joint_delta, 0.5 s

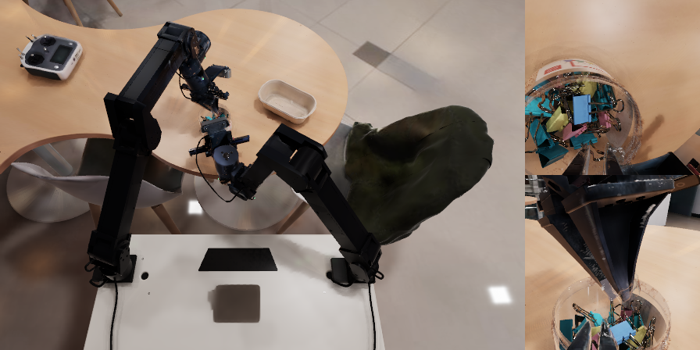R joints 56 136 63 72 40 -1, 398 89 77, 95 30 -4, 30 -96 -1, 6. L joints -20 144 147 -91 19 14, 443 91 90, -11 -31 -94, -53 -79 32, 11. Camera -186 -33 826, 49 -2 -87, 0 -100 3

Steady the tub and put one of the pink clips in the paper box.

R499504496491499503501 L492513485504510497501
